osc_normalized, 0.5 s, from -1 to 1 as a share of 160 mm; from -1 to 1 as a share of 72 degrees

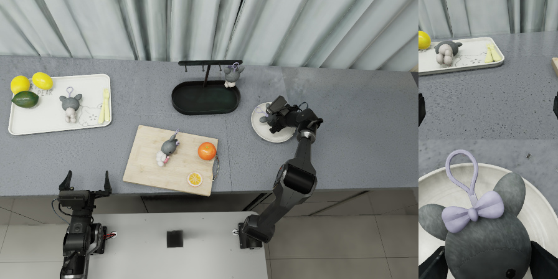R 431 -400 61, 52 18 -84, 67 -69 27, 59. L 182 289 71, 99 4 -11, 3 -100 -7, 106. Camera -122 -1 984, 43 -12 -89, -4 -99 12

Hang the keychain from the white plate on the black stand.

[-0.002, 0.348, 0.486, 0.118, -0.329, -0.306, 0.44, 0.000, 0.000, 0.000, 0.000, 0.000, 0.000, -1.00]
